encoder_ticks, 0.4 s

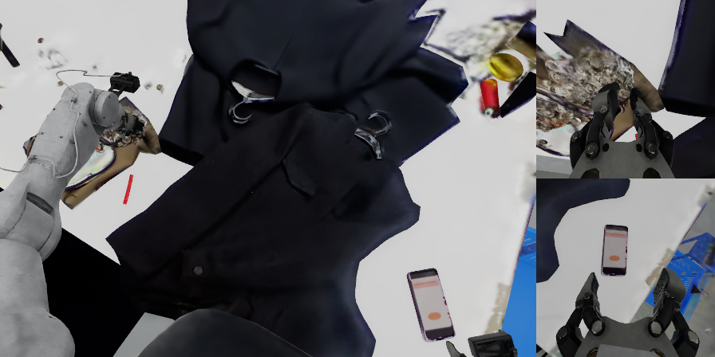R joints -73 11 37 -109 -28 -9 -7, 378 -386 114, 66 40 -64, 61 -78 15, 99. L joints 45 -42 -57 -45 30 -3 -59, 484 579 27, 30 8 -95, 26 -97 0, 17. Camera 189 1 1012, 32 17 -93, 47 -88 0
1219,2169,2466,805,1732,1951,1967,99,2555,1573,1397,1537,2386,2015,1382,17

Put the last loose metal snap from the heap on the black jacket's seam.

1219,2169,2466,805,1732,1951,1967,100,2578,1628,1380,1334,2376,2114,1316,0
